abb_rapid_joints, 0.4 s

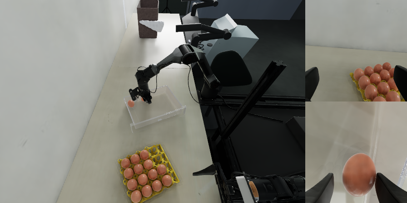R joints 15 128 -91 -13 65 -5, 402 -253 38, -7 -25 -97, 43 -88 19, 52. L joints 6 1 1 -1 10 -2, 185 309 224, 99 8 -12, 9 -99 5, 98. Camera 330 399 736, 3 -66 -75, -100 -5 0
T_ROB_R: MoveAbsJ [14.6,127.5,-90.9,-13.4,65.0,-5.4], vmax, fine, tool0;
T_ROB_R: g_MoveTo 51.8;
T_ROB_L: MoveAbsJ [6.1,1.1,0.6,-1.5,9.9,-2.5], vmax, fine, tool0;
T_ROB_L: g_MoveTo 98.2;

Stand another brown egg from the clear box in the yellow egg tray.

T_ROB_R: MoveAbsJ [14.8,129.1,-91.1,-14.1,64.0,-4.5], vmax, fine, tool0;
T_ROB_R: g_MoveTo 34.0;
